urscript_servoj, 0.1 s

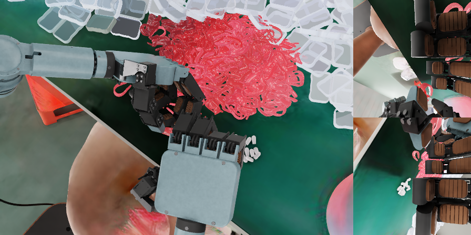R joints 122 -92 9 44 -111 -60 -43, 465 -43 74, 43 12 -90, -90 -4 -43, 7, tips -71 -82 99, -69 -100 104, -44 -103 98, -14 -82 62, 5 -92 53. L joints -103 -113 -104 68 -43 -46 -147, 460 3 62, -69 -50 -52, 71 -33 -63, 17, tips -70 82 100, -72 115 108, -44 111 100, -12 82 62, 8 92 53. Camera 287 -141 756, 27 20 -94, 62 -79 1
servoj([2.1219, -1.6065, 0.1610, 0.7737, -1.9452, -1.0404, -0.7426]) # right
rq_move(242) # right
set_thumb([-0.071, -0.082, 0.099]) # right
set_index([-0.069, -0.100, 0.104]) # right
set_middle([-0.044, -0.103, 0.098]) # right
set_ring([-0.014, -0.082, 0.062]) # right
set_little([0.005, -0.092, 0.053]) # right
servoj([-1.7953, -1.9678, -1.8083, 1.1906, -0.7452, -0.8012, -2.5600]) # left
rq_move(225) # left
set_thumb([-0.070, 0.082, 0.100]) # left
set_index([-0.072, 0.115, 0.108]) # left
set_middle([-0.044, 0.111, 0.100]) # left
set_ring([-0.012, 0.082, 0.062]) # left
set_little([0.008, 0.092, 0.053]) # left

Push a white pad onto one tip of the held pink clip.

servoj([2.1171, -1.6247, 0.1730, 0.7940, -1.9247, -1.0175, -0.8032]) # right
rq_move(245) # right
rq_move(229) # left
set_index([-0.072, 0.116, 0.108]) # left
set_ring([-0.012, 0.082, 0.061]) # left
